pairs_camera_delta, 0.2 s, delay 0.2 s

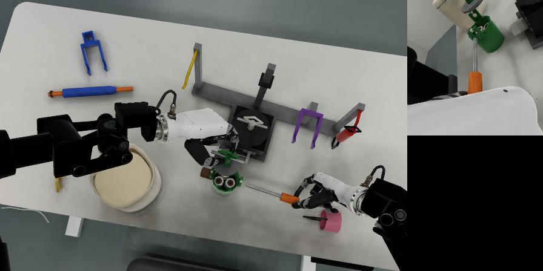R 201 148 890, -89 22 41, 24 -52 82, 18, tips -42 133 182, -43 173 195, -48 131 147, -67 136 137, -87 143 130. L 50 48 836, 55 71 43, 73 -66 16, 14, tips 18 115 195, 17 167 199, 28 130 154, 49 134 149, 71 139 144. Camera 967, 0 -26 -97

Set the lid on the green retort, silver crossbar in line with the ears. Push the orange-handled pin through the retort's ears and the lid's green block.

R: position x=+1 y=-4 z=-1 rotation rx=+0.4 ry=+0.2 rz=+0.2 grip=-18 thumb thumb_x=+0 thumb_y=+0 thumb_z=+0 | L: position x=+9 y=+7 z=+9 rotation rx=+1.0 ry=-0.9 rz=-1.8 grip=-14 index index_x=+0 index_y=+0 index_z=+0
